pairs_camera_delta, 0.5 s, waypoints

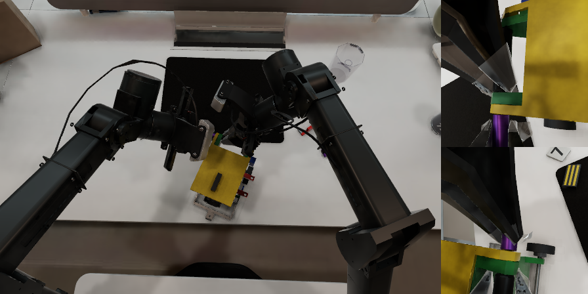R 15 -19 619, -70 37 61, 23 -70 68, 19. L -30 -29 624, 76 10 65, -27 95 17, 11. Camera 756, 0 -35 -94

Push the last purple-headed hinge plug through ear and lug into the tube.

R: position x=+12 y=-4 z=-2 rotation rx=-0.5 ry=+1.6 rz=+0.4 grip=-1 | L: position x=-6 y=-3 z=+5 rotation rx=+0.7 ry=-2.2 rz=-1.0 grip=-11
